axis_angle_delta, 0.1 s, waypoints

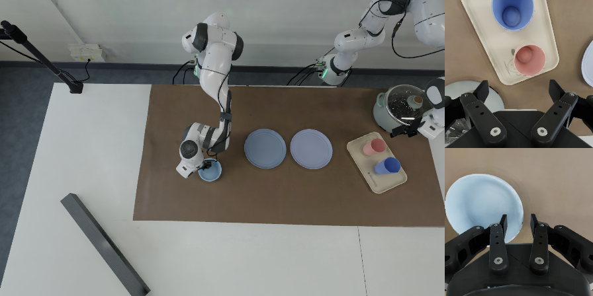R 677 -420 60, -1 3 -100, 7 -100 -3, 40. L 533 526 209, 1 -10 -100, 7 -99 10, 88. Camera 953 -294 1300, -30 -1 -95, -2 100 0

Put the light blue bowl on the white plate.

right position: 0.7 -0.3 -0.5; rotation: 0.28 -0.76 0.59 0.6; gripper: 0.0
left position: 0.0 0.0 0.0; rotation: -0.80 0.02 0.59 0.3
